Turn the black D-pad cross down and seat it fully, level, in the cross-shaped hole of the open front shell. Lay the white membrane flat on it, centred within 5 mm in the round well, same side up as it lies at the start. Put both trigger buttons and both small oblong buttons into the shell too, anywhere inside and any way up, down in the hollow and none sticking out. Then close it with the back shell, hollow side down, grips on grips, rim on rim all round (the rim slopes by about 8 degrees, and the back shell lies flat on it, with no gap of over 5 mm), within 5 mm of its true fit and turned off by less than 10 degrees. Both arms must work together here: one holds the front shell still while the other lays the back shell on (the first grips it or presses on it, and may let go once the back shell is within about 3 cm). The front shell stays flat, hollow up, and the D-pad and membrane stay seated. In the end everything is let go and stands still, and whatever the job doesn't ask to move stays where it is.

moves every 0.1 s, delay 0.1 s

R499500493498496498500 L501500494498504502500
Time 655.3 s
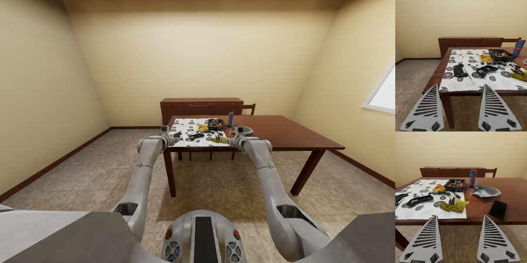C527 R567617441503544590600502495119e548594282 L448613446508545589600500491119e430592288 E500527

R497501485495493496500 L501501488496507504500
R496502470491486491500 L501502476491513509500
R495501460488481488500 L503503466487519513500
R500500455487479486500 L497499462487521515500
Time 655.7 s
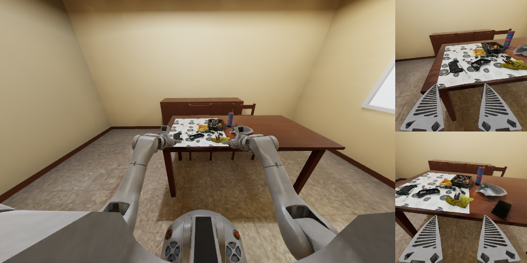C527 R562618429490557582598492517119e563593282 L452615435520558579595510469119e417586290 E500527

R501498454486478485500 L493498463487521515500
R503498454486478485500 L493498463487521516500
R506496456487479484500 L492496464487521516500
R512495455487479482500e592422521 L491495465487521515500
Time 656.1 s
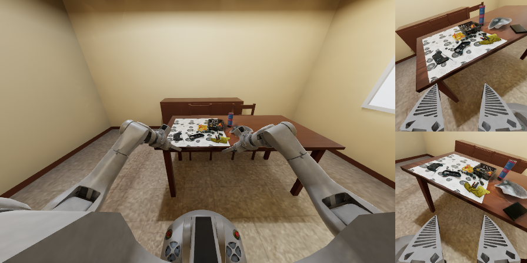C527 R553621412476573564585484549119e591579285 L456618418529577557576518437119e398567296 E500527

R513494449485477480500e577416522 L489492467488520515500
R521488452486477480500e558417520 L490490468489520515500
R518478466490480484500 L494488470489521515500
R506478470491479486500 L495486471489521515500
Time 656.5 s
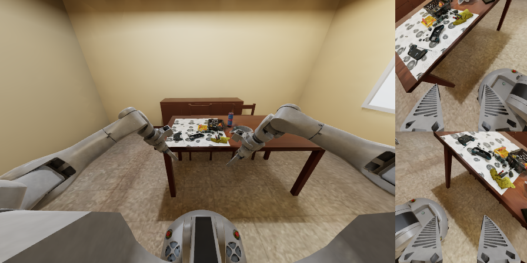C527 R553624391478589539563482576119e609558291 L456622401526590534552516416119e390546302 E500527

R499480467491478487500 L495482475490521514500
R496478469491478487500 L498481476491521513500
R494482467490478487500 L500483475490522513500e511447519
R492483468490477488500 L502486474490522513500e517451520
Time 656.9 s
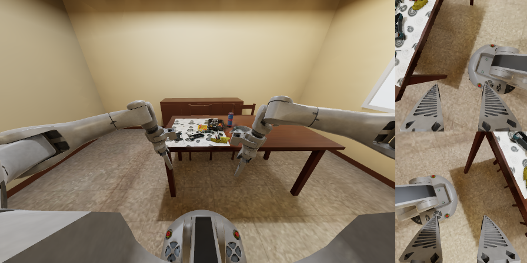C527 R551624372487598514534491594119e611540297 L455623384513599509520506402119e393526310 E500527

R491484467491477488500 L505480479491522512500
R492487477494483491500e489461518 L506485485494517509500
R493490486496488494500e490467514 L506485493497512506500
R496489500499494497500 L504491497498506503500
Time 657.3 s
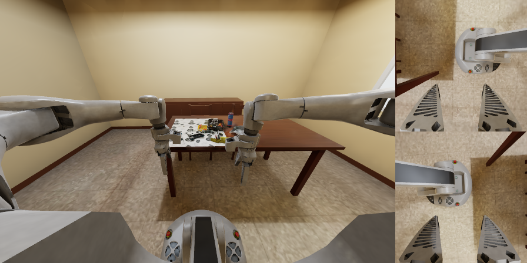C527 R548622359498600500509500600119e609529303 L456621374499600496497496400119e399512316 E500527

R497494501 L503494501
L502497502
hold
hold
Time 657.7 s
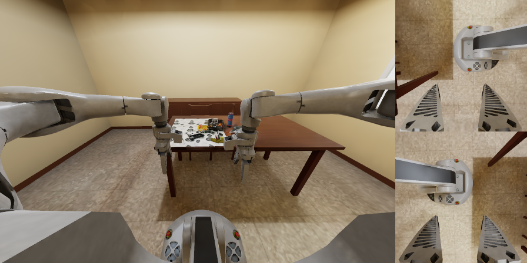C527 R547621360499600500508500600119e607525305 L456619375499600496495496400119e401509317 E500527

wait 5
B505501500
B510501500
B515501500
B519501500
B521501500
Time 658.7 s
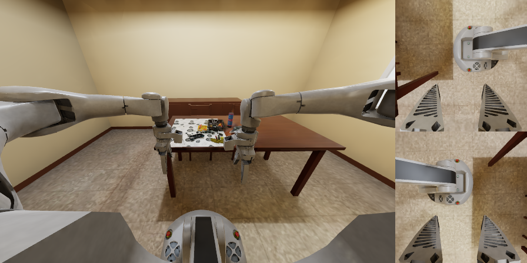C527 R551620362499600499505501600119e613524309 L460618374499600496498496400119e407508315 E500527

B521502500
B522502500
B522502500
B522502500
